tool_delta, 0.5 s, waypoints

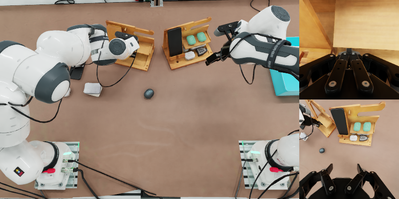R 280 828 467, -32 95 8, 87 26 42, 88. L -167 1017 630, -3 89 45, 97 14 -21, 0. Camera 1045, -3 95 32, 100 3 0

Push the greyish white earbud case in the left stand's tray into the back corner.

R500500500 L503503499499502500501
